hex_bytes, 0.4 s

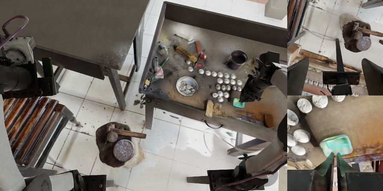R 450 795 334, 8 99 14, 84 1 -54, 4. L -308 515 245, -2 87 49, 100 -1 7, 87. Camera 839, 0 91 40, 100 0 0

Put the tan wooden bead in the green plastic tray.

81486E8CE7D077683FFD9800800800800800800000
